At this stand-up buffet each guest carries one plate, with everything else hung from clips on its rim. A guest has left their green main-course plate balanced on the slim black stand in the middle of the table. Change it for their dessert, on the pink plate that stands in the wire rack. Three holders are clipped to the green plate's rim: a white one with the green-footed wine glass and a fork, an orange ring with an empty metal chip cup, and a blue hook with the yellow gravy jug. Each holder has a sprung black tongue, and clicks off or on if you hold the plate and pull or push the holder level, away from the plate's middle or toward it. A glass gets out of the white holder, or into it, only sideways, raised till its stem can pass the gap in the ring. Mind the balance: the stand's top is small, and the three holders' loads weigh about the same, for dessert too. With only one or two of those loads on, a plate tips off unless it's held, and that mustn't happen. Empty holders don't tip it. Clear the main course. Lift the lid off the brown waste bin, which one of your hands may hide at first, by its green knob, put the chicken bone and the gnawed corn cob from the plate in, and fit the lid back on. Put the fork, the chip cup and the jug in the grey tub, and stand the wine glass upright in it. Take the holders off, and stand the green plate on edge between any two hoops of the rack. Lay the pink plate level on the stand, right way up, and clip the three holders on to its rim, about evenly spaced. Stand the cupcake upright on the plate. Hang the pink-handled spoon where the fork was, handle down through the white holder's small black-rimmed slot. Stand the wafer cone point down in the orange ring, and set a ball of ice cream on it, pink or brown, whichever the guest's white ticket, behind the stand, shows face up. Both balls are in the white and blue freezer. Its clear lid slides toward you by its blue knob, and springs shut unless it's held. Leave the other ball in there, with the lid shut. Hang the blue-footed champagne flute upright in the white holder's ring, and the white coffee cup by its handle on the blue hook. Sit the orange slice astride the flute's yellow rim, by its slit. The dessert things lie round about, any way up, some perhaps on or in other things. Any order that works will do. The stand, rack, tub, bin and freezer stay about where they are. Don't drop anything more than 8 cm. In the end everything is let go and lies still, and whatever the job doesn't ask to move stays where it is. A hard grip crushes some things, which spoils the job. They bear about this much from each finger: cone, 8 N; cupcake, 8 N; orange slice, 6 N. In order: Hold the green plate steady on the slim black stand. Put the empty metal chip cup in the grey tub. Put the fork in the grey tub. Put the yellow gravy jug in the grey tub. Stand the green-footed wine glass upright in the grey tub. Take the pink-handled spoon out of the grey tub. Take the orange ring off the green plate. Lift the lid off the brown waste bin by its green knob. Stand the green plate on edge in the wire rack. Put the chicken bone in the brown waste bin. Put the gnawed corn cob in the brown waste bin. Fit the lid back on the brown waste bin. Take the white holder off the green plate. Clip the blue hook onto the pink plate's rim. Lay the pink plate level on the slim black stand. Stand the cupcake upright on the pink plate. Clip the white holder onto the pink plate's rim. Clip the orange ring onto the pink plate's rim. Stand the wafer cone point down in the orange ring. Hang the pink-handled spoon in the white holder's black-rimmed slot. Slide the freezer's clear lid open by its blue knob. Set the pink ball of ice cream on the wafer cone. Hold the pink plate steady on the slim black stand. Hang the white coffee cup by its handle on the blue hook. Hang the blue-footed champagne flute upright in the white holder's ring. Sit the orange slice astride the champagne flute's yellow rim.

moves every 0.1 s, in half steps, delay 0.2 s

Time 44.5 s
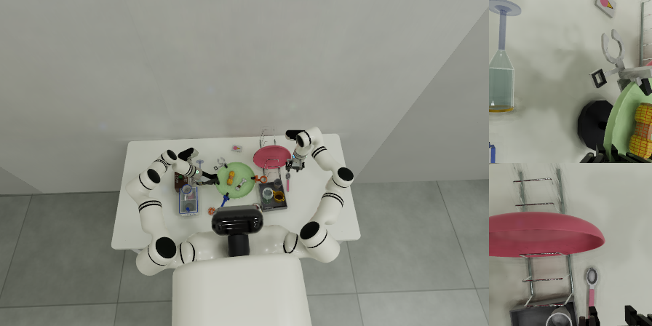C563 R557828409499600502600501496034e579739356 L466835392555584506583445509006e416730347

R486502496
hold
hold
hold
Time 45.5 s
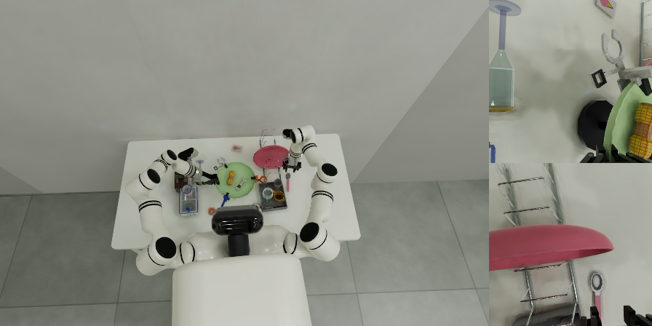C563 R555837411501600506600499492033e571743358 L466835392555584506583445509006e416730347

R500572509518500500500
R499558507509498500500
R498544505
R498534508
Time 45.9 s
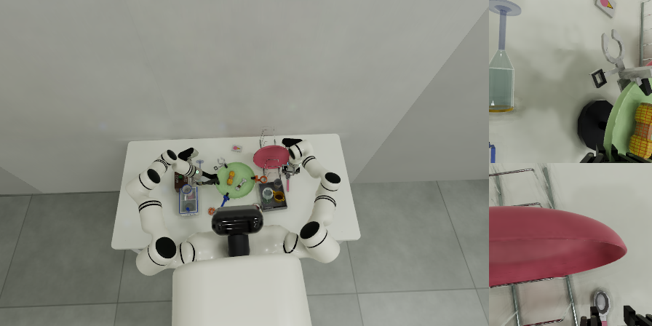C563 R555851413502599517600500492033e574751354 L466835392555584506583445509006e416730347

R494532506
R491526505
R491522505
R493512504
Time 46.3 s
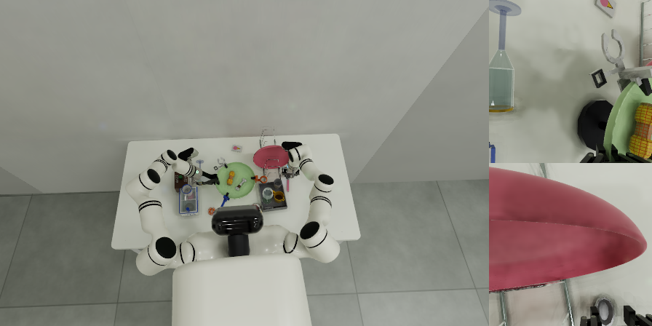C563 R556857414502599517600499493033e569754354 L466835392555584506583445509006e416730347

R494504501
R495500503501500502467
R496500502501500502467
R498500501500500500477
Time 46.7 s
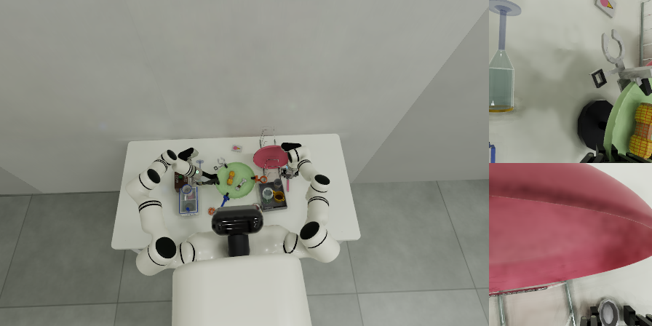C563 R555859414502599517600500493023e567755354 L466835392555584506583445509006e416730347

R498500501500500500477
R498500501500500500477
hold
hold
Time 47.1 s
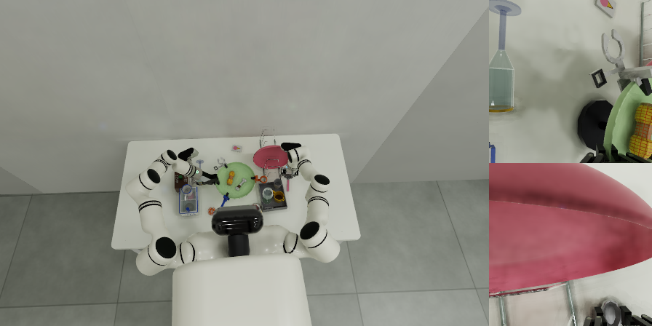C563 R555859415502599517600500493023e567755354 L466835392555584506583445509006e416730347

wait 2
R500476500
R500454500
R518442504504486498490
R528442501504472498490
R535432497504460500490
